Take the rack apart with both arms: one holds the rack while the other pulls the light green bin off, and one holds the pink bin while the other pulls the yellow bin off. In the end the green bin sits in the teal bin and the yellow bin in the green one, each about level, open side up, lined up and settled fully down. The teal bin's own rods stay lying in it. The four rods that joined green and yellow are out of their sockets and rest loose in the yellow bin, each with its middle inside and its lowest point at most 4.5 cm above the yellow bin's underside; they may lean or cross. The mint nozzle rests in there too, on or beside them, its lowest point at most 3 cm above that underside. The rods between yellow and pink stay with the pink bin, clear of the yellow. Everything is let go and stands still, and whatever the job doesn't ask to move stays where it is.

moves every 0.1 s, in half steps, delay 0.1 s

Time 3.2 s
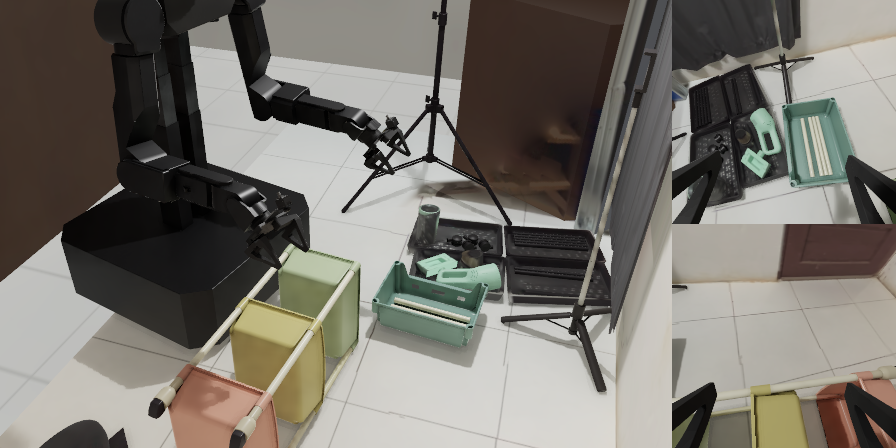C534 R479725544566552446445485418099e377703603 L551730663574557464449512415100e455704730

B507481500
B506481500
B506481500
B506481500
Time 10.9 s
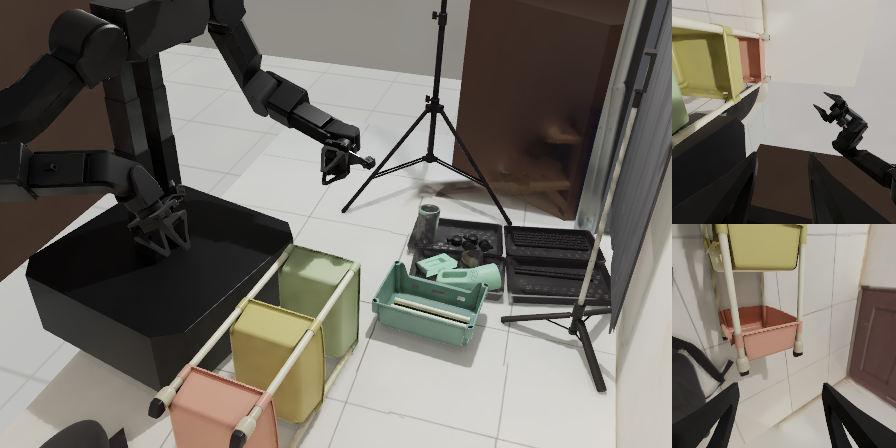C534 R420706528548585479578448465064e325650519 L495719625460517410493401484040e455691716

hold
R500514500e500516500 L503514501e501514502
R500528500e500530500 L503528501e501528502
R500542500e502542499 L502542499e500542500
R500552500e500554500 L500554500e500554500
R500562500e500562500 L500562500e500562500
R500570500e500570500 L499570498e500570500
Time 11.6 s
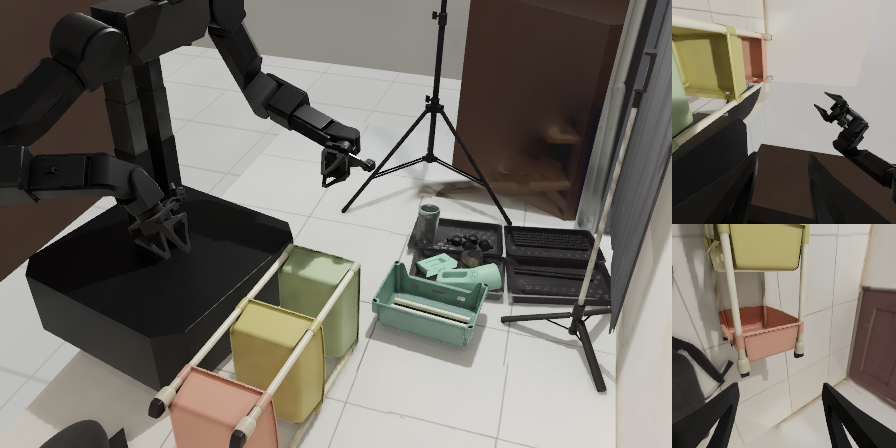C534 R420708528548585479578448465064e325652519 L495721625460517410493401484040e456693716

R498578501e500578500 L501574497e500578500
R497584502e500584500 L500576496e501584502
R499586506504504502500e502592499 L498576492e499592503
R499590503506506501500e502596496 L499576494e501596509
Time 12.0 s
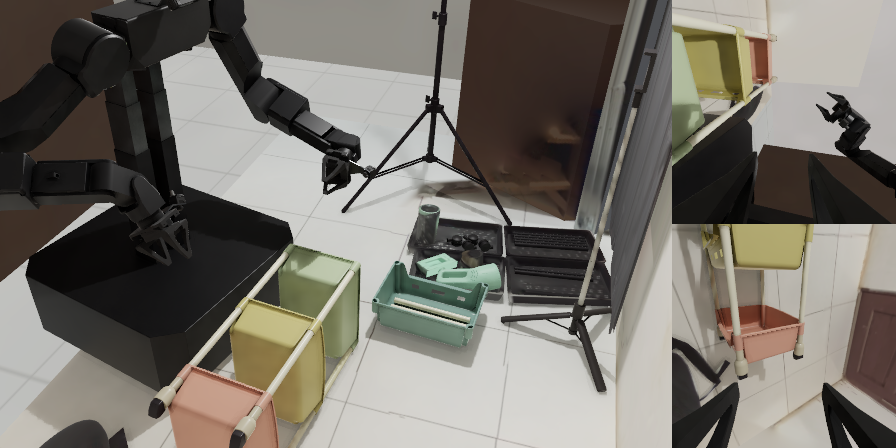C534 R420713528549585479578447468064e325656519 L496727626460517410493402484040e456696715

R501590502504504500500e502598492 L501574494e501602513
R497590499504504502500e501598490 L501574494e503606517
R498590504506506501500e502602487 L500574493e504612521
R499590503506506501500e501604486 L501574494e504618526
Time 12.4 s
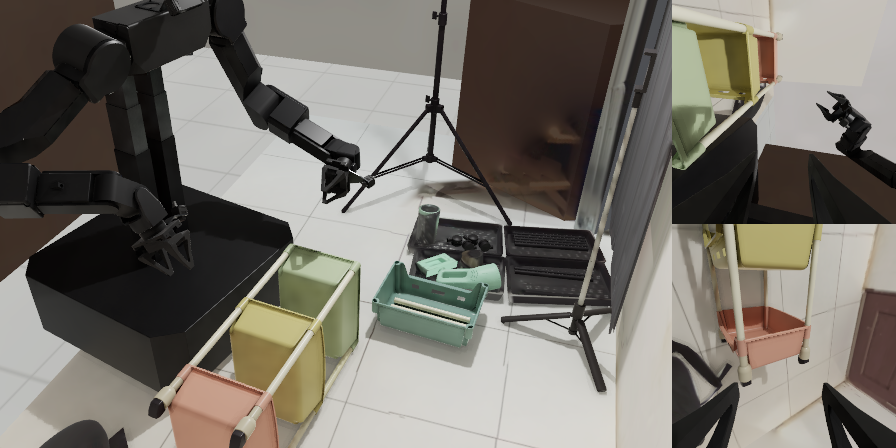C534 R421720528549585478578447468064e325662521 L495735626459517410493402484040e455701713

R497578502504504502500e501594483 L501562494e504610530
R498562501e499582479 L501546494e505600535
R498566501e501588478 L502550496e504608537
R500560500e501582478 L500546496e503602536
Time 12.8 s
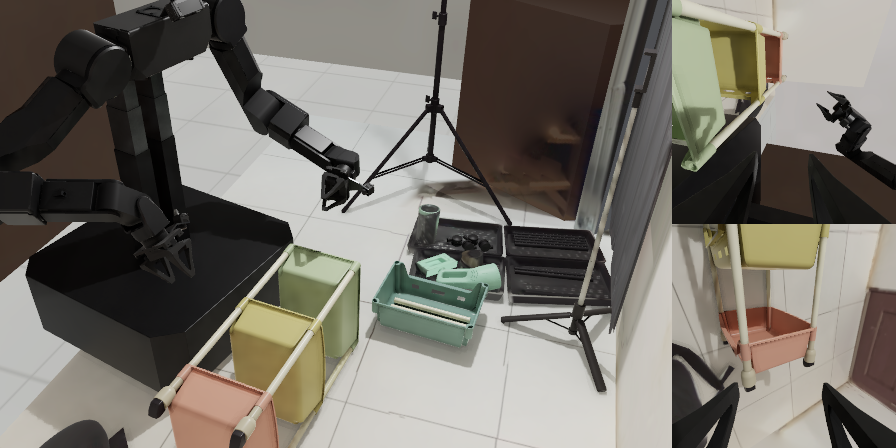C534 R420725528548585478578447467064e325666521 L495740626459518410494402483040e455704712

R499568503e501590478 L501552494e503610536
R499562503e501584478 L501546494e504604537
R499570503e501590478 L502554496e504612537
R499564503e501586478 L502548496e504606537
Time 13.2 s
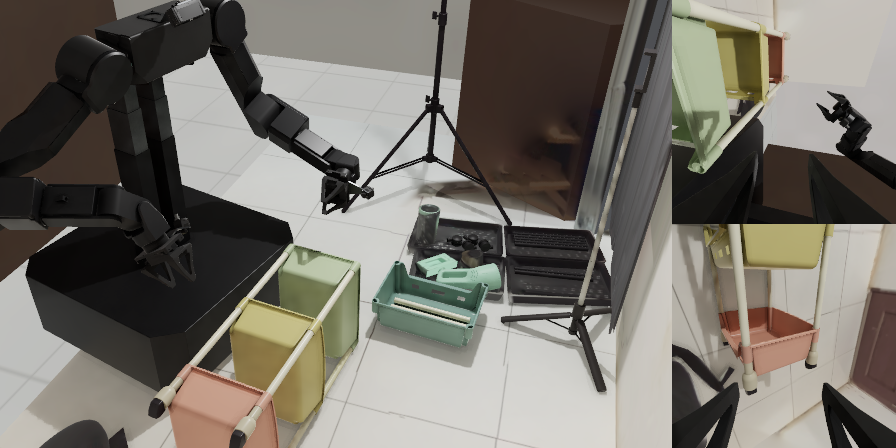C534 R420728528548585478578447467064e325669521 L495743626459518410494402484040e455707712

R498558504e501578478 L502542496e504600537
R499566503504504500500e501588478 L501550494e504608537
R499560503e501582478 L500544496e503602536
R498568501e501590478 L501552494e504610537
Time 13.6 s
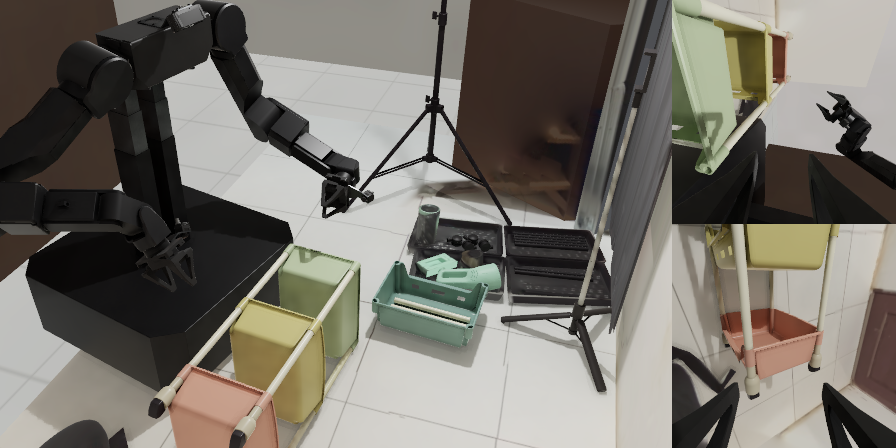C534 R420731528548585479578447467064e325672521 L495746626459518410494402483040e455710712

R500562500e501584478 L500546496e504604537
R500568500e501592478 L501552494e504612537
R501562502e501586478 L500548496e504606537
R500556500e501580478 L501540494e504600537
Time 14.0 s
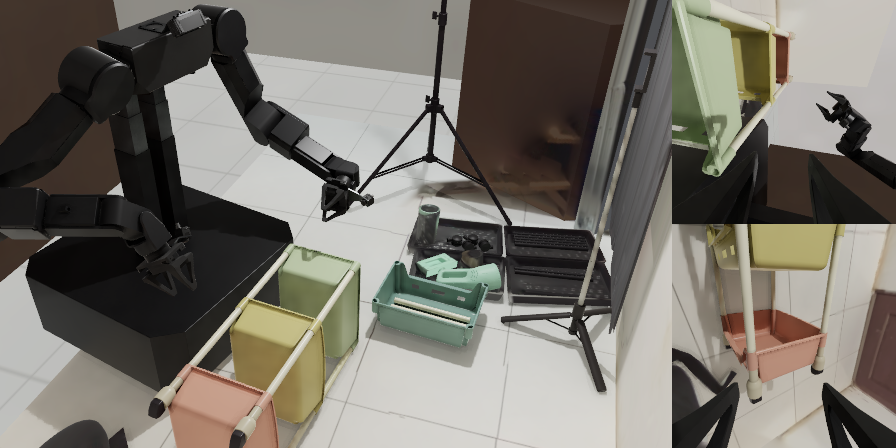C534 R420734528548585479579447467064e325675521 L495749626459518410494402484040e455713712

R501564502e501588478 L501548494e504608537
R501560502e501582478 L500544496e503602536
R501566502e501590478 L502552496e504610537
R501560502e501584478 L501546497e504604537
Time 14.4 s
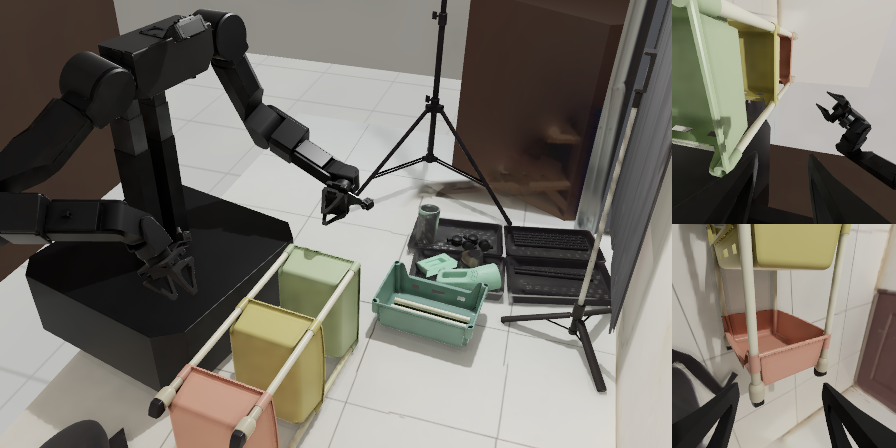C534 R420737528548585479579447467064e325678521 L495752626459518410494402483040e455716712

R501568502e501592478 L502554496e504612537
R501562502e501586478 L502548496e504606537
R500556500e501580478 L502542496e504600537
R501564502e501586478 L501548494e504608537
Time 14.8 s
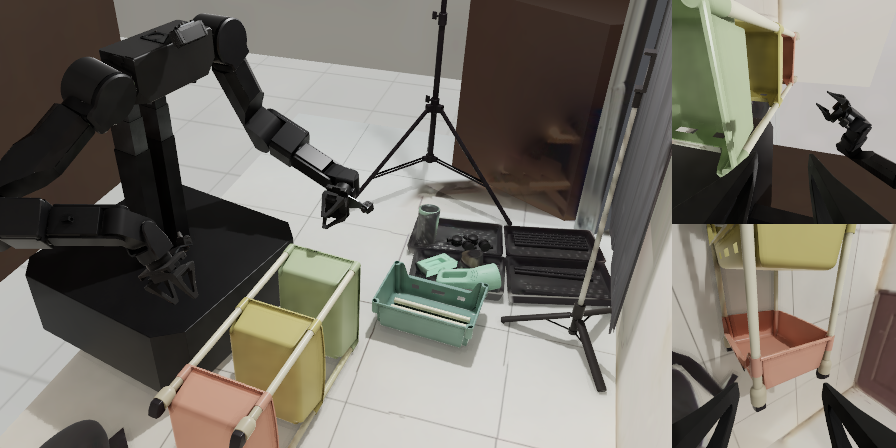C534 R420740528548585478579447467064e325681521 L495755626459518410494402483040e455719712

R501560502e502582477 L500544496e503602536
R501566502e501590478 L501552494e503610536
R502560499e501584478 L501546494e504604537
R501568502e501590478 L501552494e504612537
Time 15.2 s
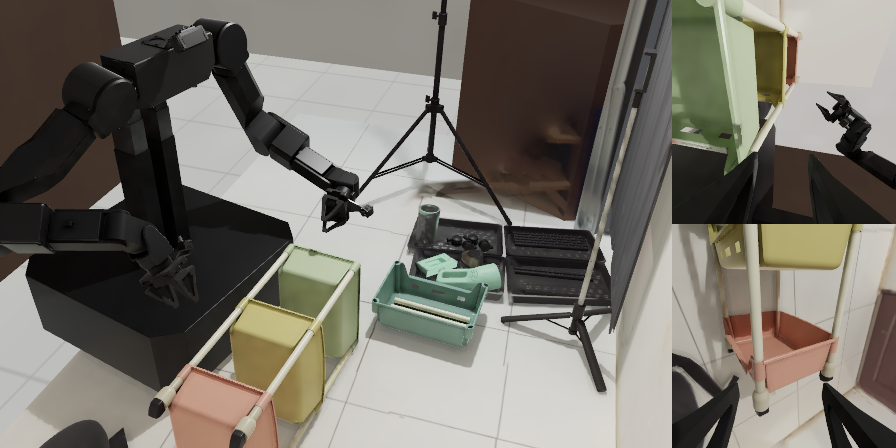C534 R420743528548585479579447467064e325684521 L495758626459518410494402484040e455722712

R501562502e501586478 L500546496e504606537
R500556500e501580478 L501542494e504600537
R501564502e501588478 L501548494e504608537
R501560502e501582478 L500544496e503602536
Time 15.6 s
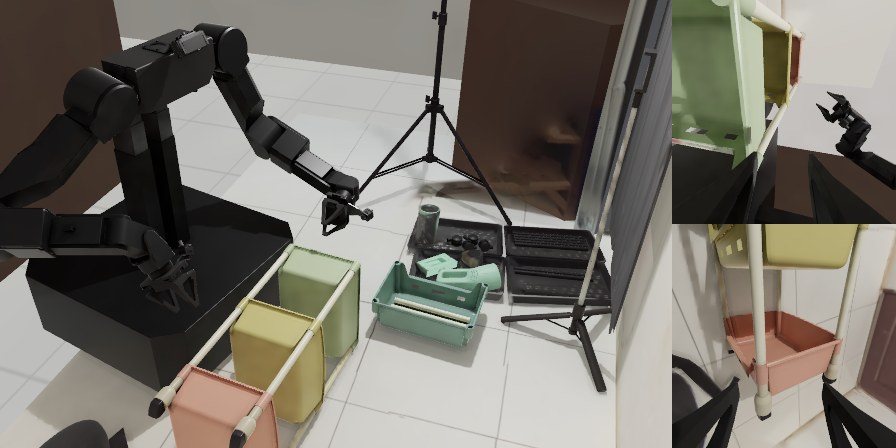C534 R420747528548585478579447467064e325688521 L495761626459518410494402483040e455726712

R501566502e501590478 L501552494e504610537
R502560499e501584478 L501546494e504604537
R500568500e501592478 L501552494e504612537
R501562502e501586478 L500546496e504606537
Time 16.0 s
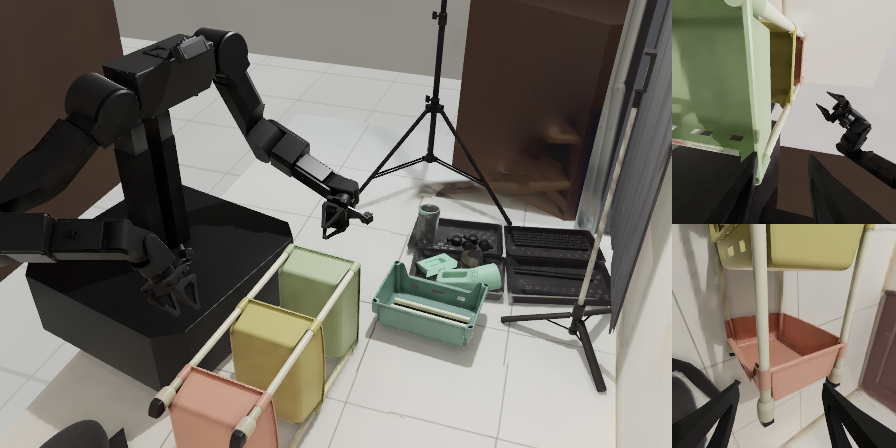C534 R420749528548585479579447467064e325690521 L495764626459518410494402484040e455728712

R500556500e502580477 L501540494e504600537
R501564502e502588477 L501548494e504608537
R501560502e502582477 L500544496e503602536
R501554502e502578477 L500540496e504598537
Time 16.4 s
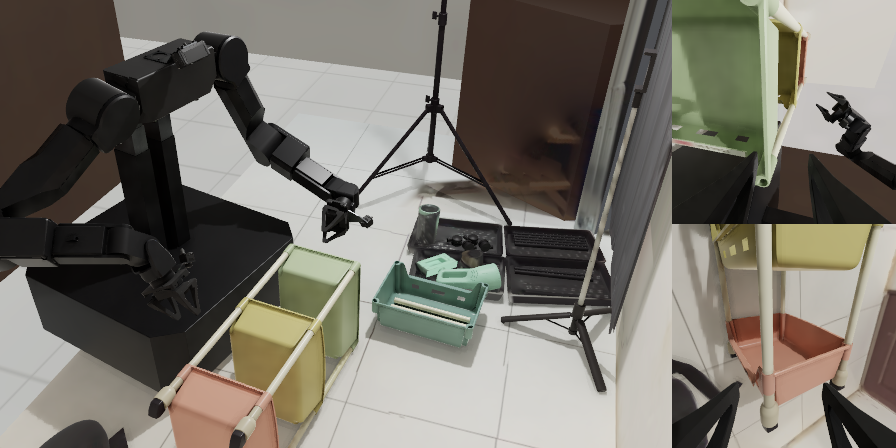C534 R420752528548585479579448467064e325693521 L495767626459518410494402483040e455731712

R502550499e501574478 L501536497e504594537
R503548501e501572478 L500534496e503590536
R503546498e501568478 L501534497e505586535
R503542498e501564478 L499534498e504584533
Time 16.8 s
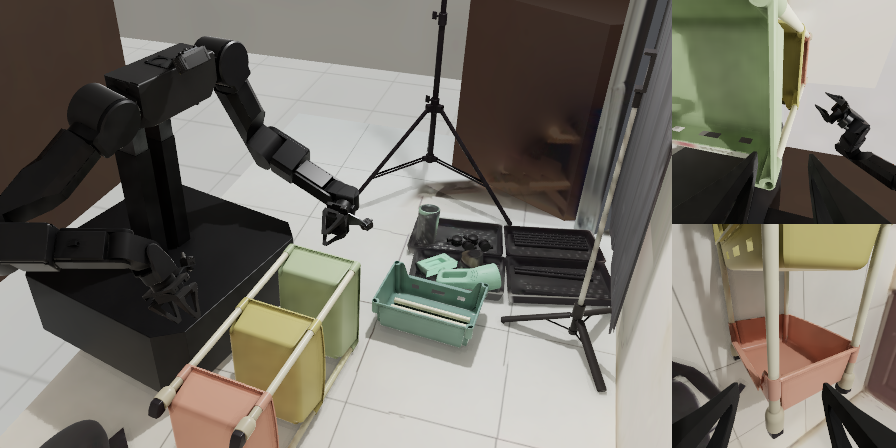C534 R420755529547586479579448466064e325696521 L495769625459518410494402483040e455734712

R502540496e501560478 L499532498e503580531
R505538497e500558481 L496532498e502578529
R504538495e501558483 L497534499e501574528
R503538498e501558486 L496534500e500572526
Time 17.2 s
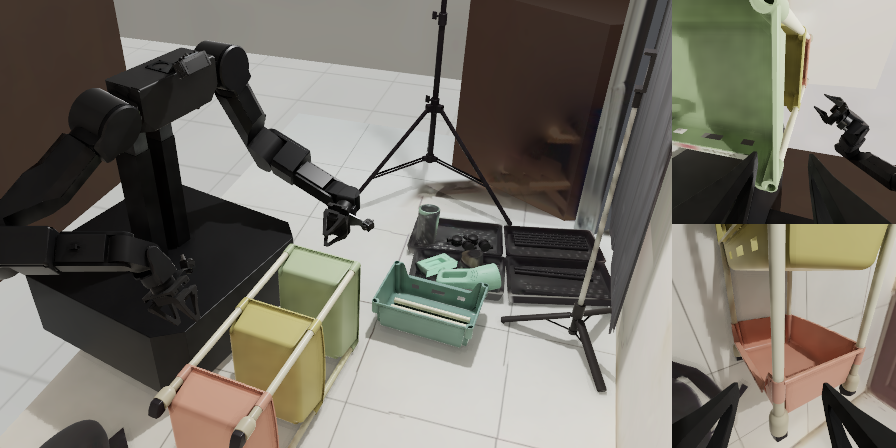C534 R419757529546586480579449465064e325698521 L496769625460518410494402483040e456737713

R504538495e501556486 L493536500e499570524
R505538497e502554487 L493536500e499566522
R505538497e502554487 L494536501e498564520
R507536496e503552489 L494536499e499562517
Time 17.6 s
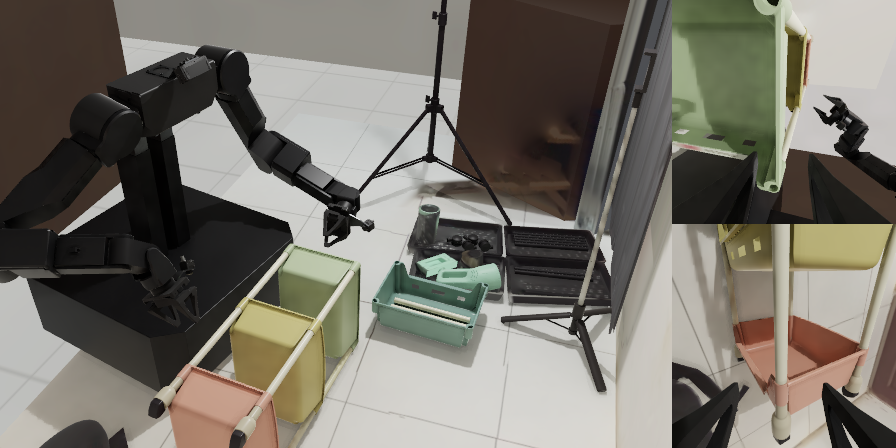C534 R419758529546586480579450465064e325699520 L496770625460518410493402483040e456739714

R509536495e501550490 L493536500e498560515
R509534495e502550492 L493536500e497556514
R509534495e501548494 L493538500e497554511
R507536493e501548494 L493538500e496552509
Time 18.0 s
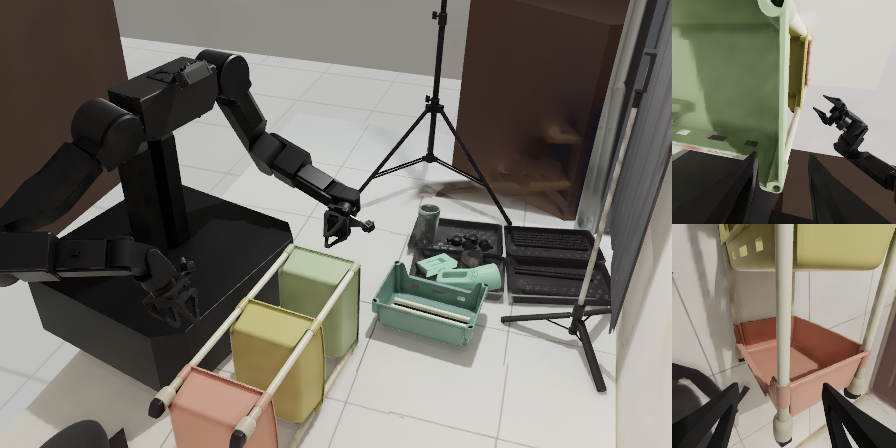C534 R419759529546586480579450465064e325701519 L497771625460518410493402483040e456741715

R507536493e501546497 L492538498e495548508
R507534496e502544499 L490534499e494544506
R507530496e502540499 L490532499e495538503
R507524496e502534499 L490526499e495532503
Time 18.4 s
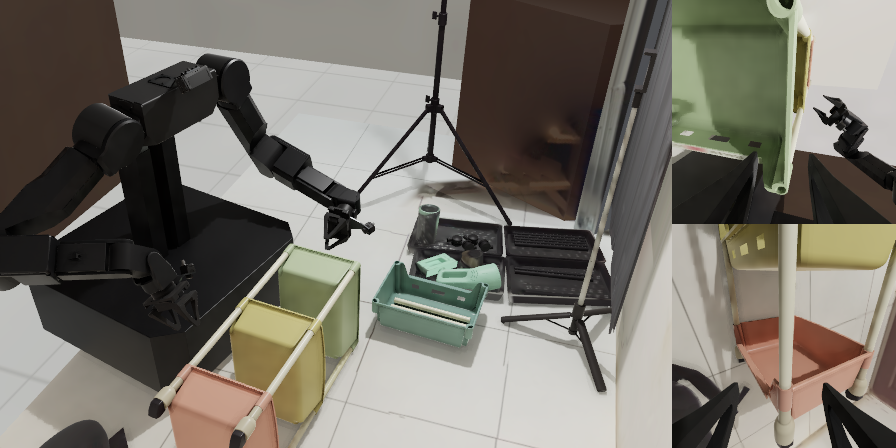C534 R419761529546586480579449466064e325703519 L497773625460518410493402484040e456744716

R507518496e502528499 L492520498e495526503
R507512496e502522499 L492514498e495520503
R505506497 L494510499e496516505
R505504497 L494506499e496512505
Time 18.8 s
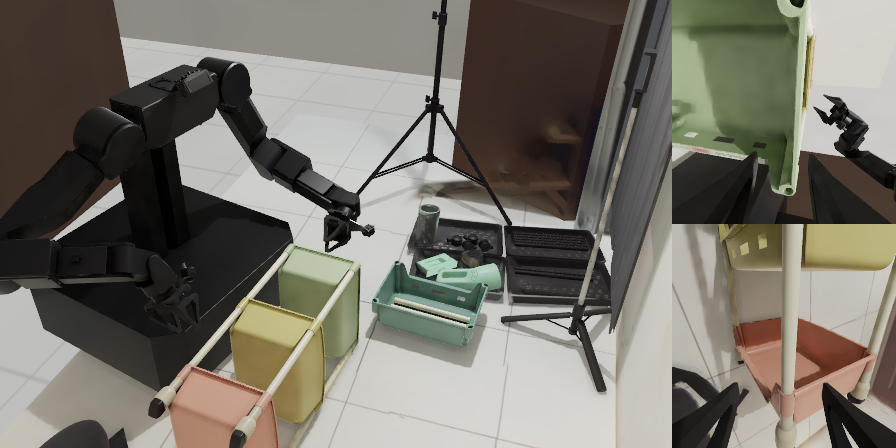C534 R419763529546586479579449466064e325705519 L497775625460518410493402484040e456746716

R506506499 L492506498
R507502496 L492502498
R505502497 L492500498
R505502497 L492500498
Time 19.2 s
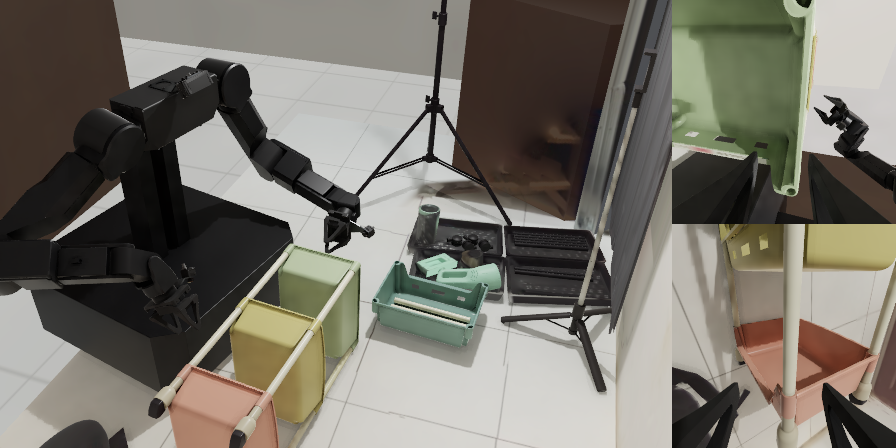C534 R419764529547586480579449466064e325706519 L497776625460518410493402484040e456747716

R505502497 L492502498
R505502497 L492500498
R504500495 L493500500
R505500497 L494498499
R504500500
R503502501
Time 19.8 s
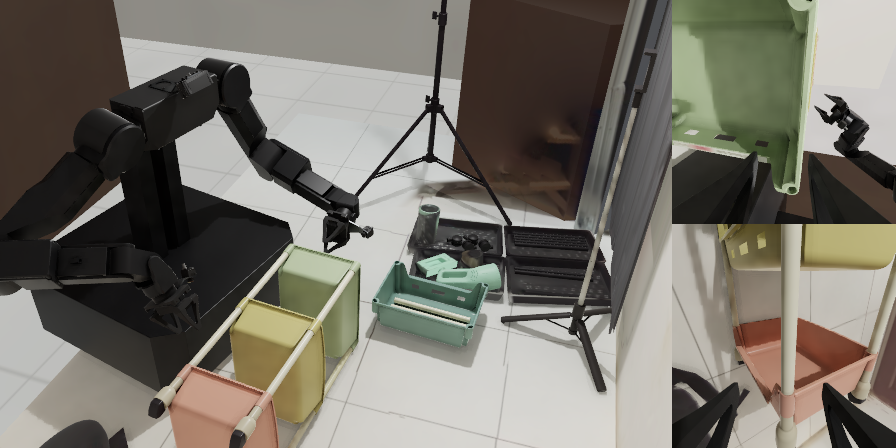C534 R419763529547586479579449466064e325706519 L496776625460518410493402484040e456747716

hold
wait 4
R510518494501500502493 L492502479
R520534490501500502493 L485500460
R527550483500502500489 L474498443498500501492
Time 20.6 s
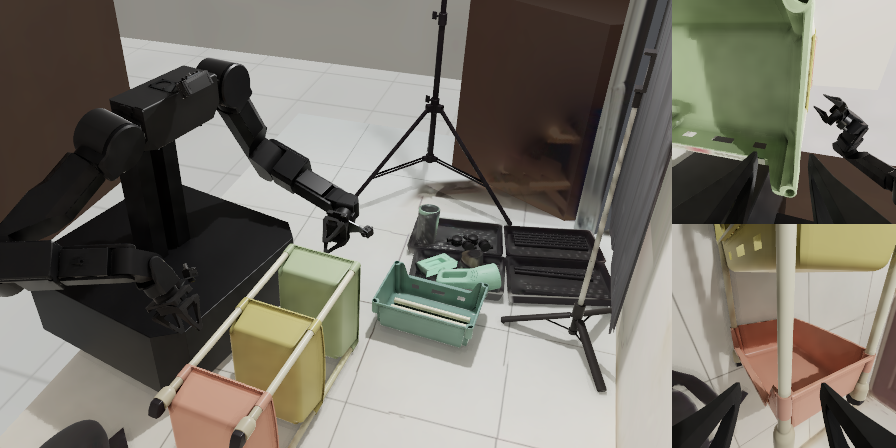C534 R421764528548585480578448466058e326708519 L495775624461517410494402484040e456747716

R517556490502502503493 L474498443498502501492e518502484
R513550490 L481496453e524498490
R508532490 L491498475
R505528492501500502488 L502496480500500496493
